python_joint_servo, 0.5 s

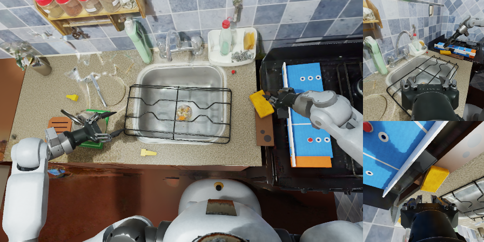R joints -8 19 -38 116 -102 46 -1, 506 -194 477, 50 42 -75, -65 76 0, 26. L joints 149 -27 -111 -106 -59 13 66, 363 370 605, 51 -72 -47, -82 -57 0, 76. Camera 148 7 1363, 26 16 -95, 3 -99 -16
right.servo_j([-0.133, 0.336, -0.659, 2.024, -1.788, 0.811, -0.022])
right.gripper.move(0.026)
left.servo_j([2.593, -0.474, -1.932, -1.853, -1.033, 0.226, 1.152])
left.gripper.move(0.076)

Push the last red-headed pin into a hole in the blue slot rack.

right.servo_j([0.122, 0.507, -0.908, 1.885, -1.716, 0.804, -0.060])
right.gripper.move(0.027)
left.gripper.move(0.077)
